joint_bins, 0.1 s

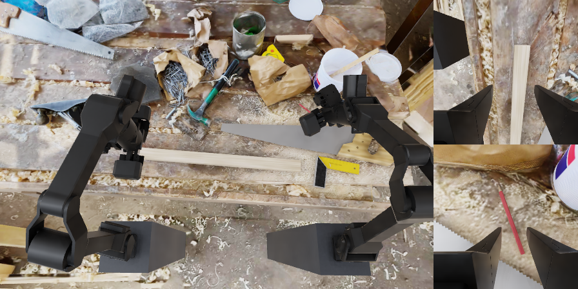R joints 1 104 60 -20 -13 -25, 405 -263 34, 43 23 -87, 48 -88 1, 28. L joints -13 85 73 -78 1 -99, 243 253 146, 0 -1 -100, 100 -6 0, 48. Camera 10 45 895, 32 1 -95, 1 -100 -1

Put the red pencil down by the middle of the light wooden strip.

129 131 128 131 128 129 86 128 128 128 128 128 128 148
